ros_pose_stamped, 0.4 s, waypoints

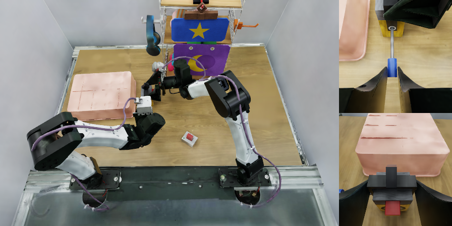R 386 100 96, -3 99 -11, 100 3 1, 72. L 263 95 65, 90 4 -43, 5 -100 1, 16. Camera -167 -19 861, 49 2 -87, -1 -100 -2
right_pose: {position: {x: 0.3858, y: 0.0998, z: 0.0960}, orientation: {x: -0.516, y: -0.536, z: -0.466, w: 0.479}}
right_gripper: {position: 0.0717}
left_pose: {position: {x: 0.2625, y: 0.0955, z: 0.0655}, orientation: {x: -0.844, y: -0.025, z: -0.535, w: 0.009}}
left_gripper: {position: 0.0157}

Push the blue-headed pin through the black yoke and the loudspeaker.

right_pose: {position: {x: 0.3834, y: 0.1003, z: 0.0972}, orientation: {x: -0.514, y: -0.538, z: -0.460, w: 0.485}}
right_gripper: {position: 0.0305}
left_pose: {position: {x: 0.2800, y: 0.0968, z: 0.0653}, orientation: {x: -0.844, y: -0.026, z: -0.535, w: 0.012}}
left_gripper: {position: 0.0000}
